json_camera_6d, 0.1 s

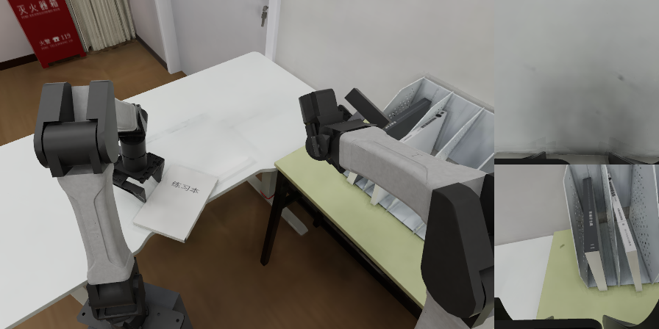R 209 -34 741, 55 -14 82, 61 74 -27, 57. L -264 70 873, -21 61 76, 34 -69 65, 73. Camera 716, 2 -66 -75
{"right": {"position": [0.209, -0.034, 0.741], "rotation": [0.573, -0.654, -0.494, 0.611, 0.743, -0.274], "gripper": 0.057}, "left": {"position": [-0.264, 0.070, 0.873], "rotation": [-0.918, -0.390, 0.065, 0.337, -0.685, 0.645], "gripper": 0.073}}

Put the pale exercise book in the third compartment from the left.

{"right": {"position": [0.175, -0.037, 0.743], "rotation": [0.696, -0.515, -0.501, 0.561, 0.825, -0.068], "gripper": 0.058}, "left": {"position": [-0.248, 0.075, 0.871], "rotation": [-0.921, -0.383, 0.070, 0.337, -0.693, 0.638], "gripper": 0.074}}
